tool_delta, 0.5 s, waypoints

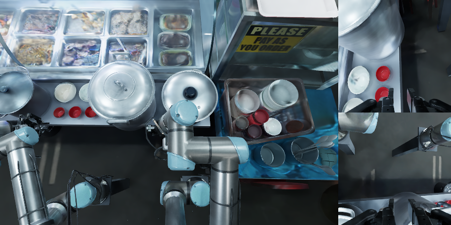R -47 788 156, -31 95 0, -95 -31 -1, 26. L -620 920 215, 35 89 29, -2 32 -95, 26. Camera 1242, 0 95 30, 100 0 0

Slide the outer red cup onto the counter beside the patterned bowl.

R500500500500500500499 L501502497499500500501
